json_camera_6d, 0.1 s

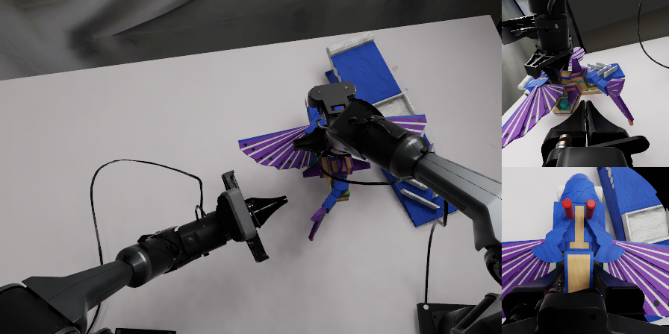R 160 -50 773, 5 2 100, 99 -14 -4, 31. L 51 63 714, 88 -33 35, 38 92 -8, 0. Camera 843, -10 -41 -91
{"right": {"position": [0.160, -0.050, 0.773], "rotation": [-0.140, -0.990, 0.029, 0.989, -0.141, -0.042], "gripper": 0.031}, "left": {"position": [0.051, 0.063, 0.714], "rotation": [0.300, -0.206, -0.931, 0.377, 0.922, -0.083], "gripper": 0.000}}

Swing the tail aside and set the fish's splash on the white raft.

{"right": {"position": [0.158, -0.069, 0.769], "rotation": [-0.138, -0.990, -0.026, 0.989, -0.137, -0.049], "gripper": 0.000}, "left": {"position": [0.061, 0.067, 0.721], "rotation": [0.301, -0.222, -0.927, 0.386, 0.918, -0.095], "gripper": 0.000}}
